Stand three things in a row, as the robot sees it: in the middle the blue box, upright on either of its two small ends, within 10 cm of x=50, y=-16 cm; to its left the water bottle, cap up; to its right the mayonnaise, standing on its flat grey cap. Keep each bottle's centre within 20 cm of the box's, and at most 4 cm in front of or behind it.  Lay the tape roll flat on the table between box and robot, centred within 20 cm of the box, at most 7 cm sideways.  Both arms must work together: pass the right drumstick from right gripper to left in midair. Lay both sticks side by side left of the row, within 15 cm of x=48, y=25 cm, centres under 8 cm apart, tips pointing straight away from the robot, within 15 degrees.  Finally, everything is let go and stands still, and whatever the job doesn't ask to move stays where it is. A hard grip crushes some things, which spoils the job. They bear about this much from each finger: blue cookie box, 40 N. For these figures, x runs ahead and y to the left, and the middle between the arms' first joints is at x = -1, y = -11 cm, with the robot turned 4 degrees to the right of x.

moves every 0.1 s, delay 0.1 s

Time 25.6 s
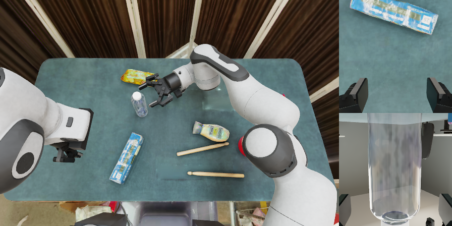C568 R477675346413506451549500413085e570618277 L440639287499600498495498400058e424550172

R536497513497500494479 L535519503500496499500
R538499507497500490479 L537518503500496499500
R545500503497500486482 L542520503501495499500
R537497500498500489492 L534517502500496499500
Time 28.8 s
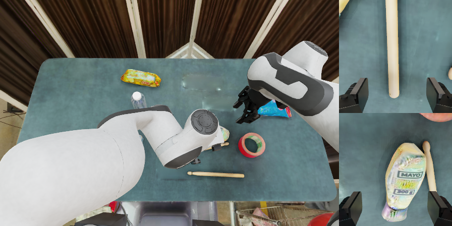C568 R572674323472594484493481402064e568553233 L523691292499600498520498402057e449554241

R539503476506511484500 L505500505
R538504477506511484500 L504501503
R539507476506511485500 L502503501
R539510476507511485500 L500503500
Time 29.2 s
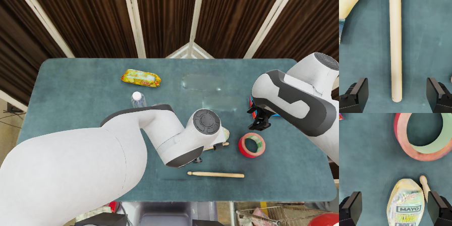C568 R585675318485599492482489402064e565549227 L524691293500600500520500402057e449555242

R538512477507510486500 L499503500
R528510482505508490500 L499502501
R516515487503506493500
R506519493502505496500
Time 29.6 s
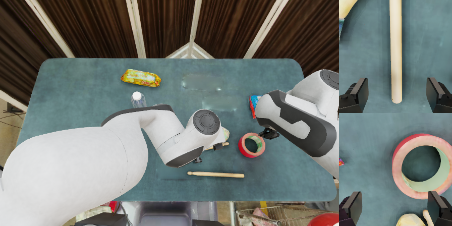C568 R595678312496600498475497403064e563548223 L524692294499600499521500402057e449555243

R502521497502504497500
R500522499501504498500
R500522501501503498500
R500520502500503499500
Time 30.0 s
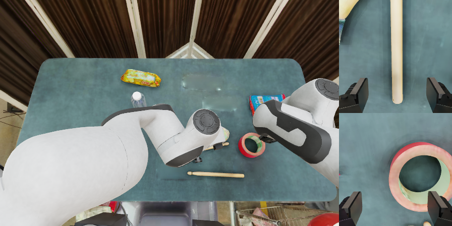C568 R596682310499600499474499404064e564548224 L524692294500600500521500402057e449555243

R500519503500503499500
R499517503500503499500
R499517503501503499500
R499516503501503500500
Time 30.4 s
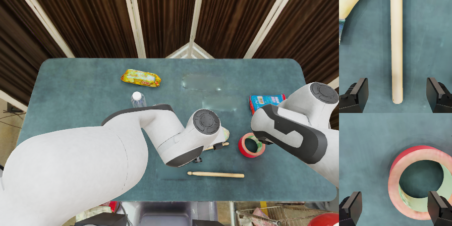C568 R596686310500600499473499404064e566549226 L524692294500600500521500402057e449555243

R498514503501503500500
R498511503
R498508503
R497507503
